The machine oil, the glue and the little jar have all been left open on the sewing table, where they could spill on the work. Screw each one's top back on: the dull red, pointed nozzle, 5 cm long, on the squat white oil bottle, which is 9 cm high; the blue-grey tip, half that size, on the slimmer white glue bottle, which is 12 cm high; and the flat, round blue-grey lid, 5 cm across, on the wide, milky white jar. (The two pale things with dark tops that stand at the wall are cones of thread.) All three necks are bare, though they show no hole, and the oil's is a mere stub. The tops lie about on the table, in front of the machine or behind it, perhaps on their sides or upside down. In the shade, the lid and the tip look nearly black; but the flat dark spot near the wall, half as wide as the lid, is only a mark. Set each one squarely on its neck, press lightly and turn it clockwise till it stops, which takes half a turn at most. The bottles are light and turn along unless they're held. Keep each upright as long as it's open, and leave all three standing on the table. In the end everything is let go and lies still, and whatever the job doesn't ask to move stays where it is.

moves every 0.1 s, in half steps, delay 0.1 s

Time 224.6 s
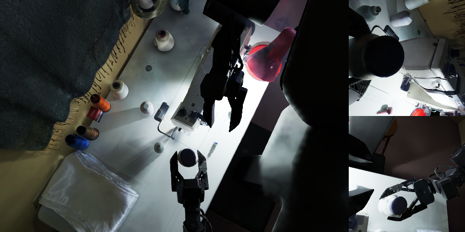C579 R539680276507576436410533529046e579609379 L517723260497556583600498505064e553625160

R536526495509506483500 L541534476
R543544498519506477500 L548538475
R534532494513502483500e484542472 L541534479
R521540497516498491500e479542468 L536530482
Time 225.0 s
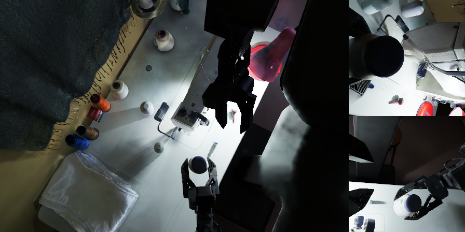C579 R547688276515581444416541537046e576616375 L526730255497557582600497505064e555626162

R523560503524496490500 L538534478
R522548499518494492500 L538536478
R520550502519490496500 L523534489
R521564516528486500500 L517538493
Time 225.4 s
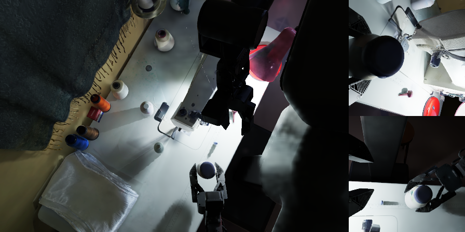C579 R549697277520588456417539539046e570622369 L531736252497557582600497505064e555628164

R518546508521488500500e457512474 L512532493
R519546510518486503500e456504480 L503528498
R510562529527482510500 L499530503
R516542519518486503500 L501524502
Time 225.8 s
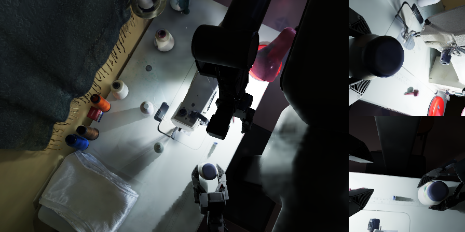C579 R552708281520595474411529536046e563625363 L533742251498557582600497505064e554632168

R518540515516486504500 L499516503
R517556529525480511500e467510471 L499514503
R521538516515486505500e466498481 L500510500
R514538524516484507500
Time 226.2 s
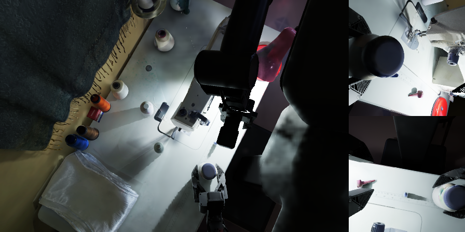C579 R555717285517598489406519529046e559628357 L532744251497557582600497506064e553634171

R511552538521478513500
R518536519515484505500
R519532521512484505500e475498485 L503500501500500500535
R512538525512482509500e468494484 L501500502500500500535
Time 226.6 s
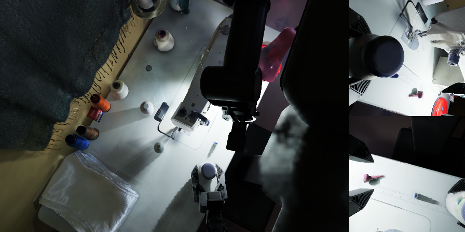C579 R557725290511599501402510519046e555629354 L532745251497557582600497506074e552634171

R515540533515482510500 L502500499500502500531
R509524520508490507500 L502500499500502500515
R513518514506490503500e478492490
R508518514506490503500e470488488
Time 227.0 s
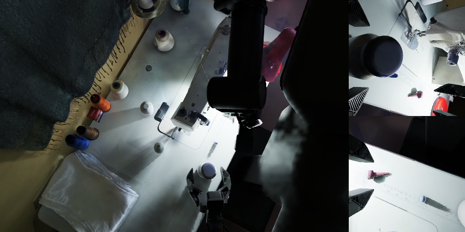C579 R559730293507600507401506513046e552629352 L533744251497557582600497505098e552634171

R500520521507490505500
R503516517505492504500
R504514511505492504500
R504512511505492504500e480492489
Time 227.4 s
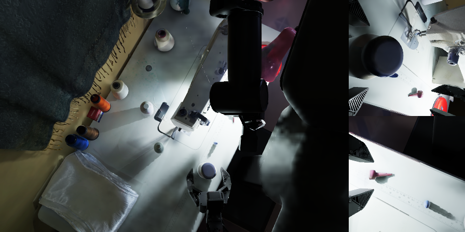C579 R559733296503599511400502507046e549628350 L533744251498557582600497505098e552634171

R506512510504494502500e475490489
R499512514505494504500
R500510512504494502500
R505506504
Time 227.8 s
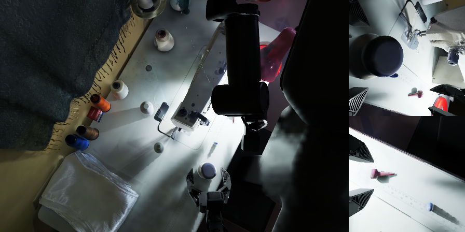C579 R560735298500599514400500503046e546627348 L533744251498557582600497505098e552634171

R504502502
hold
hold
R499520503 L500488484
R499540503501496502500 L500476465
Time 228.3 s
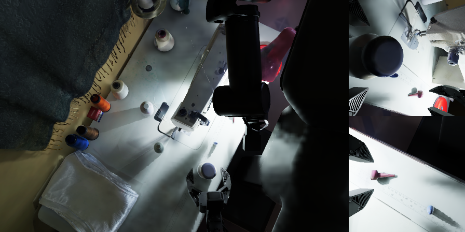C579 R560738298500599514400500503046e546627346 L533743249498557582600497505098e552632168

R503548505 L501466446
R506548506500496500500 L503460438
R506540506 L504464444
R504528507 L503452461494504497500
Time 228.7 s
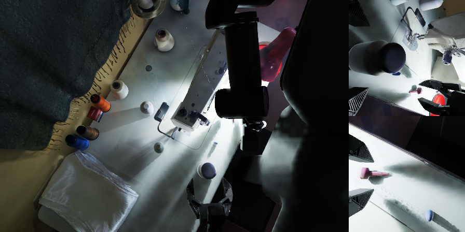C579 R560746299499599514400499501046e545628344 L533737240498557582600497505098e553625161

R504520502 L500436477490508494500
R504518502 L501424481491510496500
R503512501502500499460e514510501 L493432500491510501500
R503504501502500499460e516510504 L480438521490510503500
